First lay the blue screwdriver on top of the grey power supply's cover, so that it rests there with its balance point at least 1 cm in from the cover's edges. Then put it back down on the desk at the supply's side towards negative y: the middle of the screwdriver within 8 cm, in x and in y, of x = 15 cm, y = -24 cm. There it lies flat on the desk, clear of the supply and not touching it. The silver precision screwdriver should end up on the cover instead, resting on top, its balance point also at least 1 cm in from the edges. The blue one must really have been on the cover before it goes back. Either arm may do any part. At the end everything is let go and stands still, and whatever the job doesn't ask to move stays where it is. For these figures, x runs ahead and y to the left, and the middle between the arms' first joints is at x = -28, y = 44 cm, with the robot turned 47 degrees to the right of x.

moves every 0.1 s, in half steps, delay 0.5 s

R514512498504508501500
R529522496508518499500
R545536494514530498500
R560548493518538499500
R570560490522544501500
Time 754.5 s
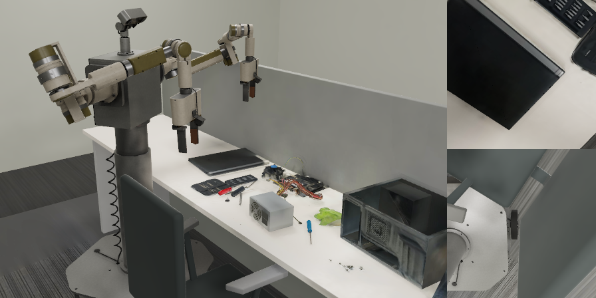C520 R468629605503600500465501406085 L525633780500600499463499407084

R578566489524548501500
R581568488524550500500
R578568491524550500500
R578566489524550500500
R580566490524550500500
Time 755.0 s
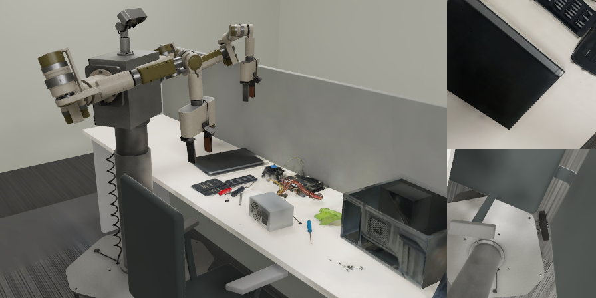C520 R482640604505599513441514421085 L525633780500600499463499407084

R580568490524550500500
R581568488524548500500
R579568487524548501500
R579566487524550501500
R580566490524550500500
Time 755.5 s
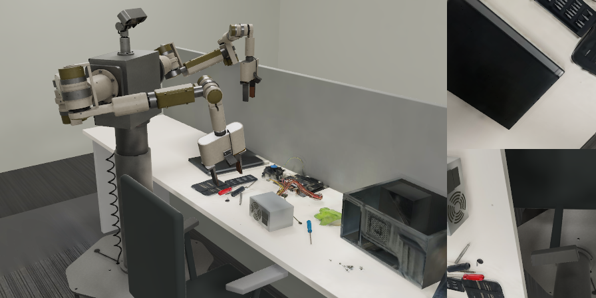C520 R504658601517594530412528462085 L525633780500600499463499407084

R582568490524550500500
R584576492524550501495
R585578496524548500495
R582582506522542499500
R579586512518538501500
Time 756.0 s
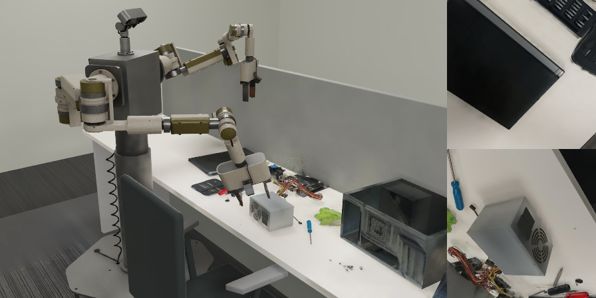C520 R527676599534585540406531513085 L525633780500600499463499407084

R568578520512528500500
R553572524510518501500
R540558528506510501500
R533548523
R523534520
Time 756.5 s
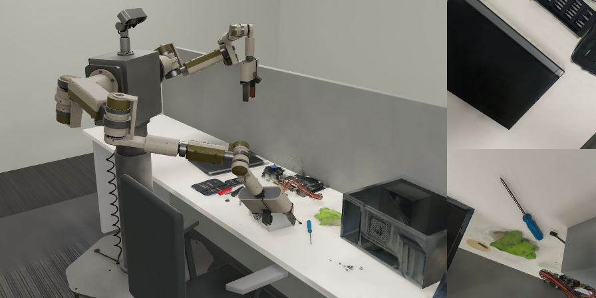C520 R550697599551577539421524557081 L525633780500600499463499407084

R517522511
R507510505
hold
R501498492
R503496492
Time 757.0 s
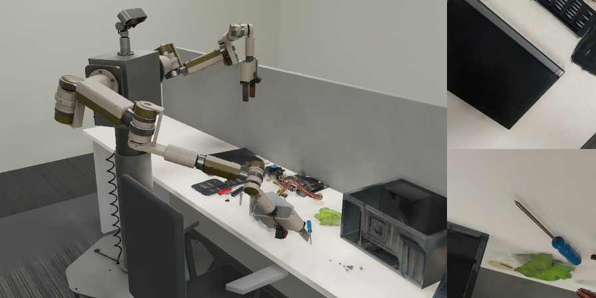C520 R560712606554575538426521564081 L525633780500600499463499407084

R503498494
R501498496
hold
hold
hold
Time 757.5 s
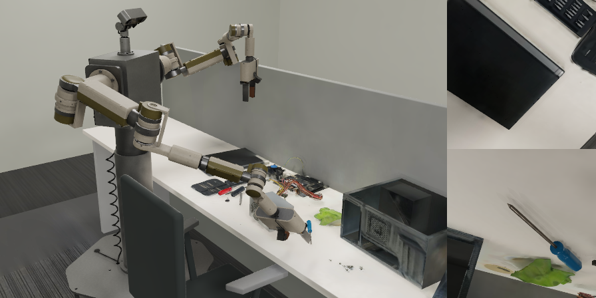C520 R561714607554575538426521564081 L525633780500600499463499407084

hold
R507502507504506501500
R514502514508512499500
R523502526510520497493
R528506532512524498493
R530508543516526498492
R534508543519532497493
R534506543517528496493
R528508541516526498495
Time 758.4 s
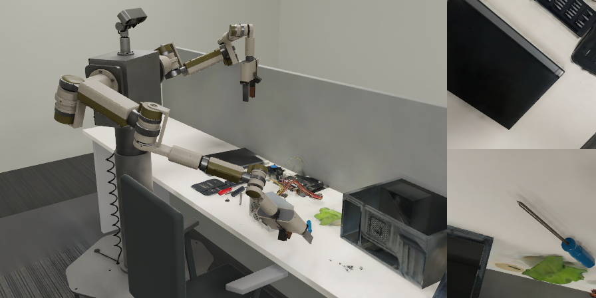C520 R565714610559572536434518573077 L525633780500600499463499407084

R525510534514524498495
R522516529510518497500
R515524524508512499500
R510530518506508501500
R505524509
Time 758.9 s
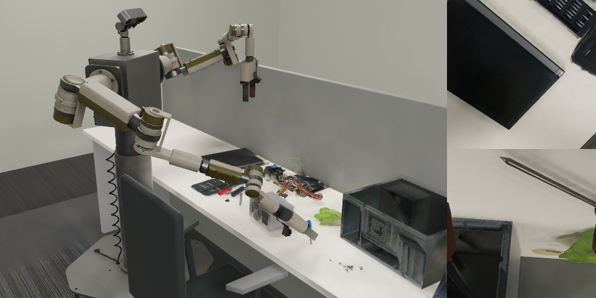C520 R574715619570566528458506591067 L525633780500600499463499407084

R501518504
R500510500
hold
hold
hold
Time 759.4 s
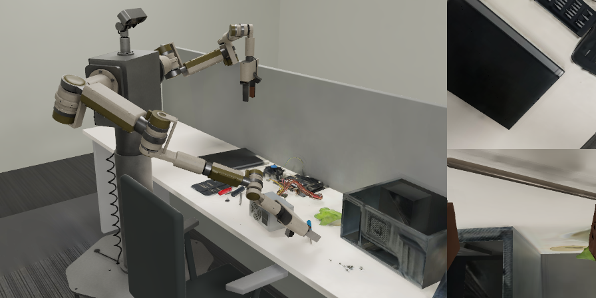C520 R578721625573563525468499595064 L525633780500600499463499407084

R493504509
R485508518
R478506513498492502490
R476504497498486502490
R477500495497486504488
R476500497497484506490
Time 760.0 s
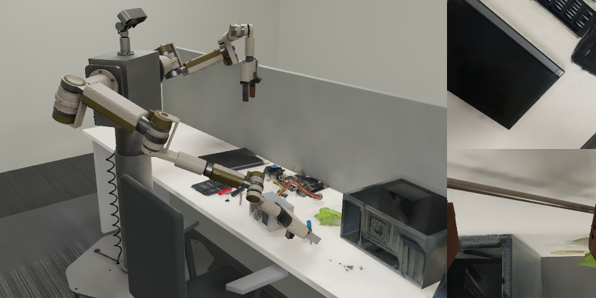C520 R577722626573563525468499595064 L525633780500600499463499407084

R476498500497480504488
R476496500497480504490
R475498502495480503489
R477498505495480503491
R479500507493480503490
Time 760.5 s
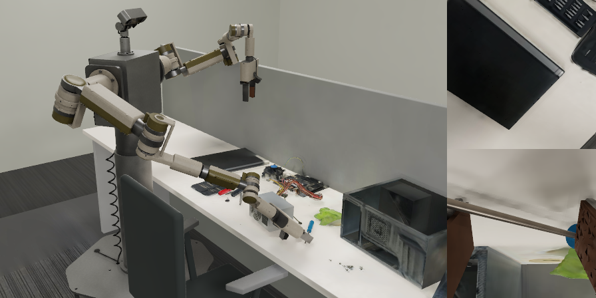C520 R570724628568566533457500590047 L525633780500600499463499407084

R483498508493482503492
R484498510495484503493
R489498508496486501494
R495500505498492500500
hold
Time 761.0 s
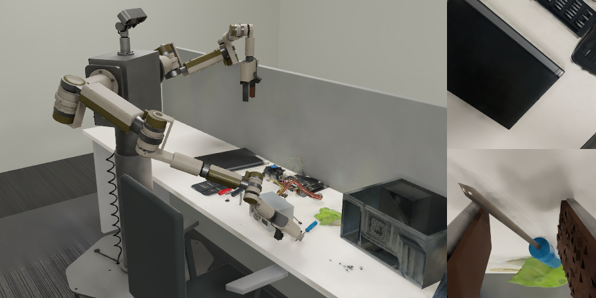C520 R563724628558570542440502580027 L525633780500600499463499407084

hold
hold
hold
R500500500500500500480
R498500500500500500480
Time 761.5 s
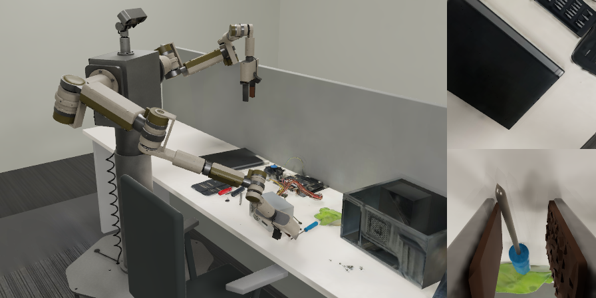C520 R561724630553572545432503573021 L525633780500600499463499407084

hold
hold
hold
hold
hold
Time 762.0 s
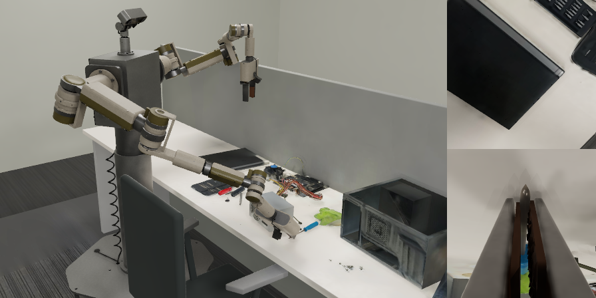C520 R561724630553572546432503573003 L525633780500600499463499407084

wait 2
R491486493
R484470486
R481444481
R479424477
R480404483
R481390479
R461402506498512498499
R440426534498524498499
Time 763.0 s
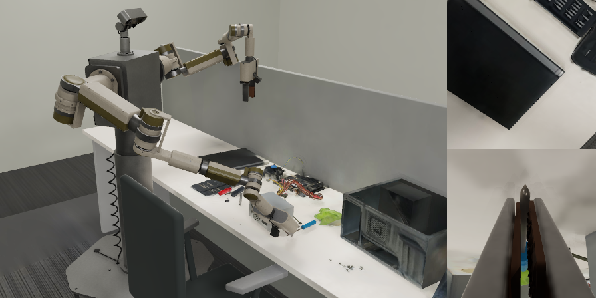C520 R557718629552572546432502573003 L525633780500600499463499407084

R426466548498526500499
R454492536500516500499
R452502539498516500499
R463502533500516500499
R455502544498516498499
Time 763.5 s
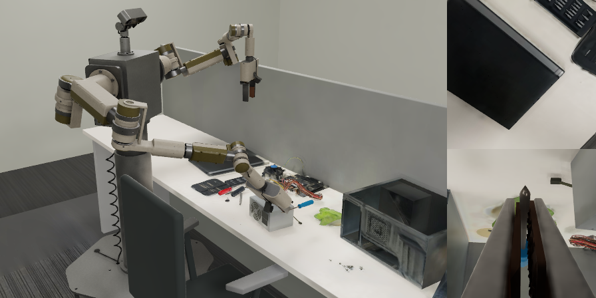C520 R549693629557572540440503580003 L525633780500600499463499407084

R437502559500526500499
R438512562500522500499
R447524557500518500499
R469536534498510500499
R485544520500504500499
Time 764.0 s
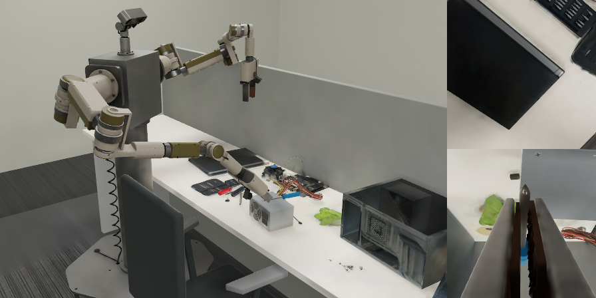C520 R536691639564572527457504590003 L525633780500600499463499407084

R493538507
R495530503
R500514500
hold
hold
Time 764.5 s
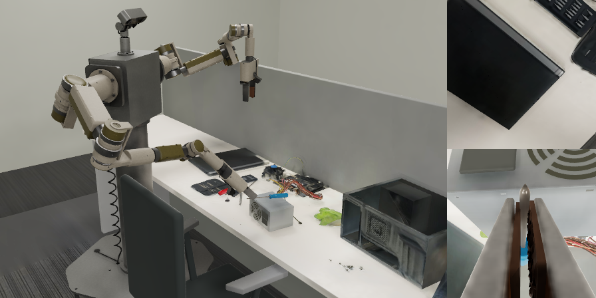C520 R525698651567572518470504595003 L525633780500600499463499407084

hold
R500500500500500500521
R500500500500500500521
R500500500500500500507
hold
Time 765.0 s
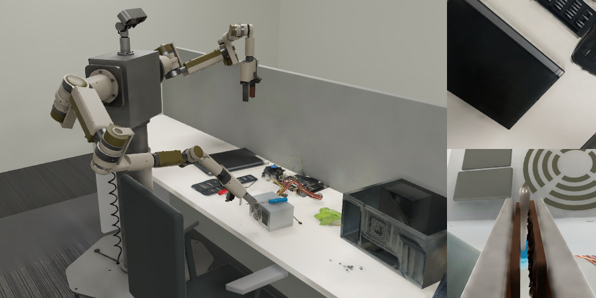C520 R525701652567572518470504595003 L525633780500600499463499407084

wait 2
R504480503500500500511
R510460503500500502511
R533464509501498506511
R552474518503498508508
R546482515503500508505
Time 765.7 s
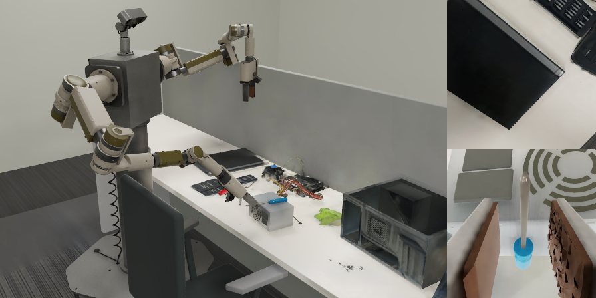C520 R525702652567572518470504595023 L525633780500600499463499407084

R534488513501500506500
R517494507
R503498505
hold
hold
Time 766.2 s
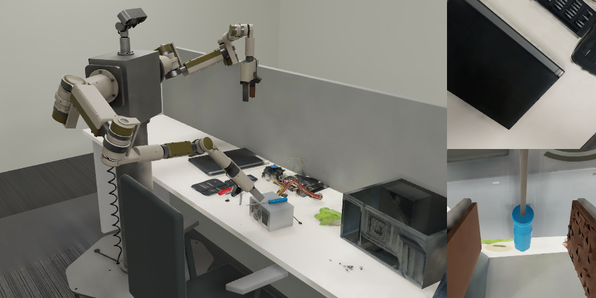C520 R532696654562576520470500595044 L525633780500600499463499407084

R518502505
R533506511
R546508515500500500491
R556512518502500500491
R548518515500500500493
R534522513500500500495
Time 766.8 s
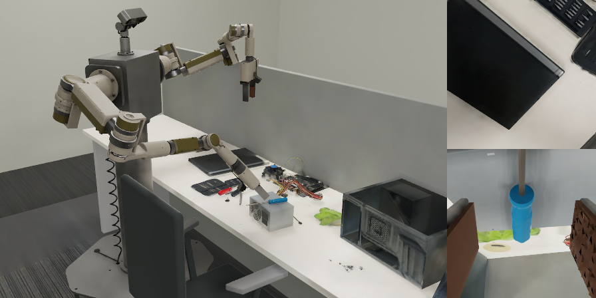C520 R536695655561577519470500595045 L525633780500600499463499407084

R521522511
R509520505
R504514503500500500495
R500508500500500500495
R500504500500500500470
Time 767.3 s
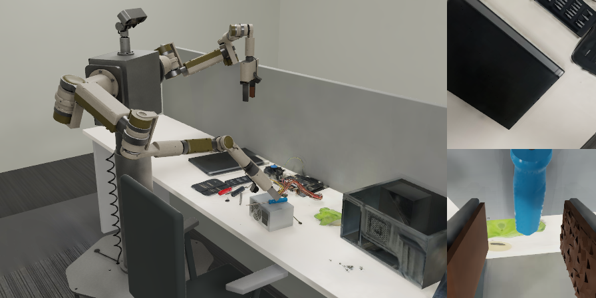C520 R548699658561577519470500595034 L525633780500600499463499407084

R500502500500500500471
R500500500500500500486
R500500500500500500486
R500500500500500500486
hold
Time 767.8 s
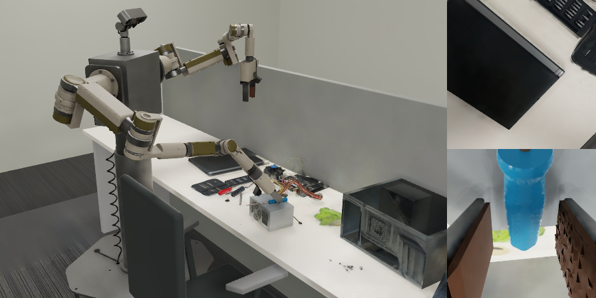C520 R550702659561577520470499595015 L525633780500600499463499407084

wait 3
R500480498
R503462496
R523464467
R543470438
R557484415
R564494406
R565502400
R567506401500502502490
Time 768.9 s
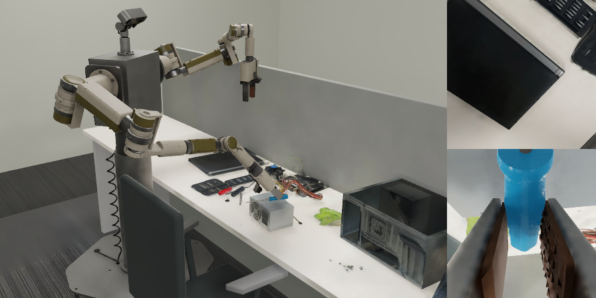C520 R551697658560577521469499595015 L525633780500600499463499407084

R552540423
R538572447
R515584480
R503584496
R497572504
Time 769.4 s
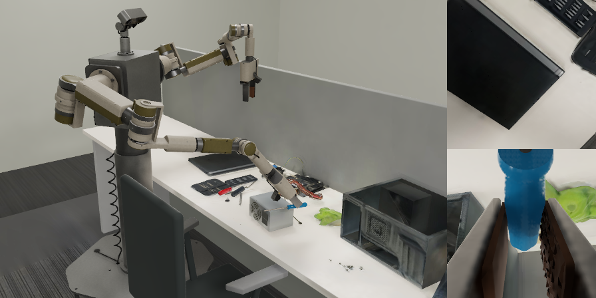C520 R568697631560577520469500595015 L525633780500600499463499407084

R497560510
R497544506
R497530506
R500520502
R500510502
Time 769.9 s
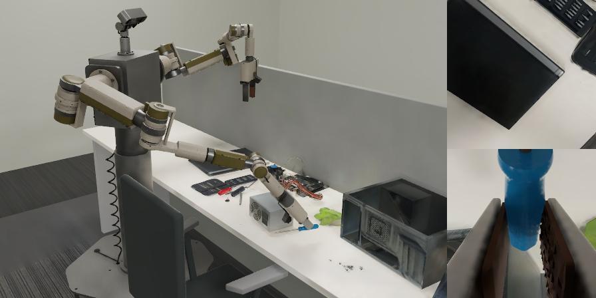C520 R573715625561577519470500595015 L525633780500600499463499407084

R500504502500500500520
R500502500498500500520
R500500500500500500509
hold
hold
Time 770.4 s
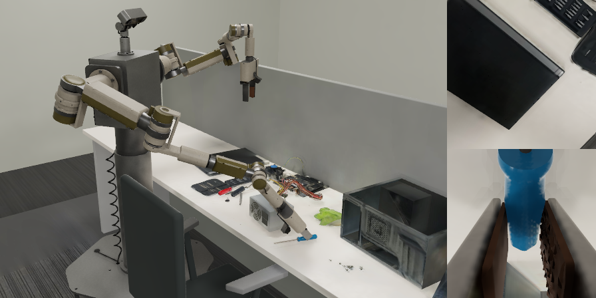C520 R573723625561577519470500595015 L525633780500600499463499407084

hold
hold
hold
hold
hold
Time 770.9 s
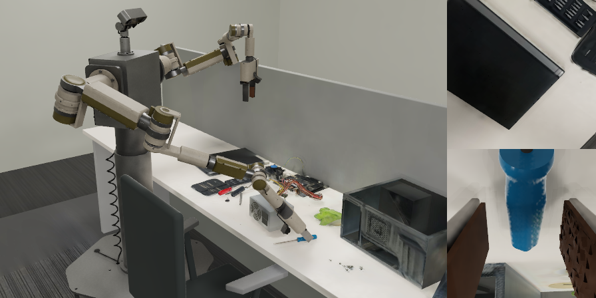C520 R573723625561577519470500595034 L525633780500600499463499407084

R498480500
R496462499
R491434493498500498509
R489414492498500500509
R476404511495490503509
R465398521493486505507
R448434553487474508505
R434470579480462513500
R430490591480460515500
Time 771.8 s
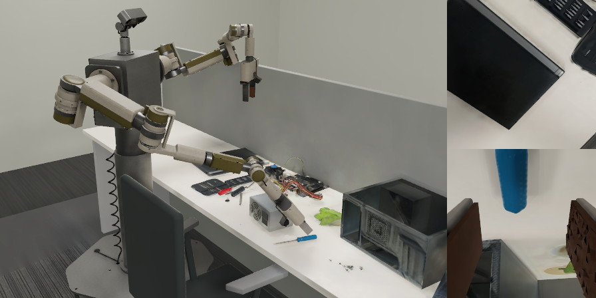C520 R571711626560577519470500595043 L525633780500600499463499407084

R432496593480458515500
R432498595479458517500
R429500597479458517500
R429500597480458515500
R431498597480458515500
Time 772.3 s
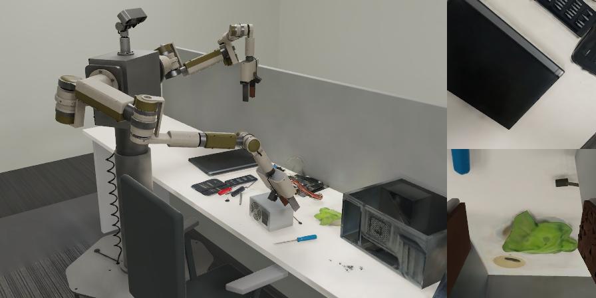C520 R555697641545586522445508583053 L525633780500600499463499407084

R429500597479458517506
R429500599479458517506
R432500595481460517500
R434500593482460515500
R444518579484466512500
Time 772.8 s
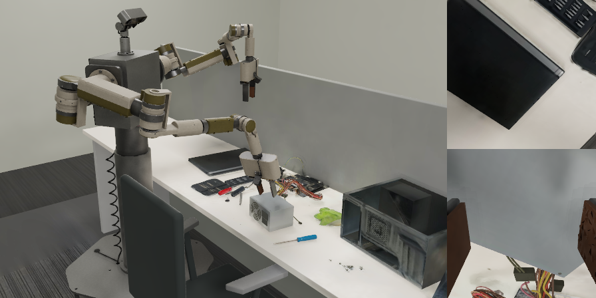C520 R535697666522596517415510552053 L525633780500600499463499407084

R456536566488474510500
R472546542493484507500
R487552520497492504500
R493542507
R498532502
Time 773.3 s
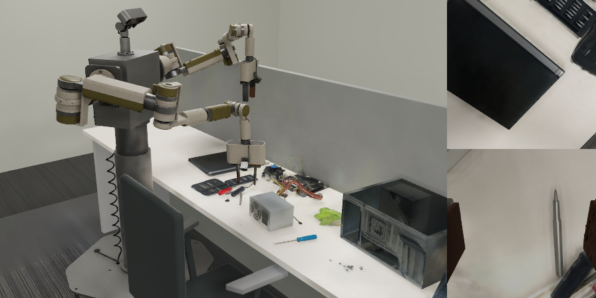C520 R517698690504600504401503515058 L525633780500600499463499407084

R498516502
R498504500
hold
hold
R502512514502502498491
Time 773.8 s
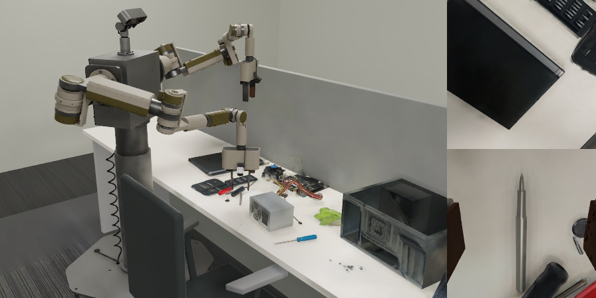C520 R513709695500600500400500507058 L525633780500600499463499407084

R504526527504502499491
R503538537506500501479
R504546545506502501481
R501544536504502501486
R499542522504500501491
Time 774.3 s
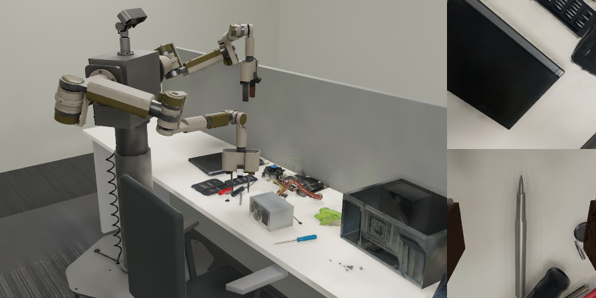C520 R514710696500600500400500507053 L525633780500600499463499407084

R499534510502500500495
R498524502
R500514502
R500508502
R500504500500500500476
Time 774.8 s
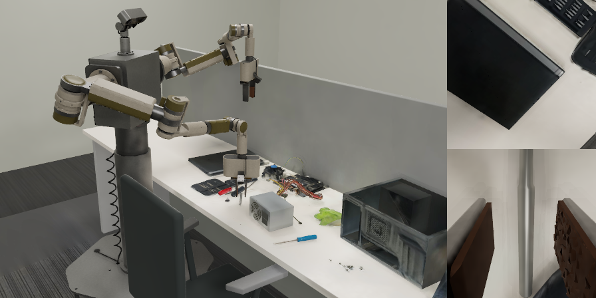C520 R515721705500600505400500509027 L525633780500600499463499407084

R500502500500500500476
R500500500500500500492
R500500500500500500493
R498500500500500500493
hold
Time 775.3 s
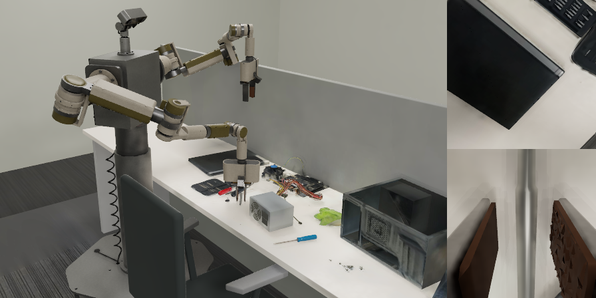C520 R515725706500600505400500509009 L525633780500600499463499407084

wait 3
R500480500
R500462500
R502436498
R502416498
R510398489
R515388482
R536424445
R555460411499500496493
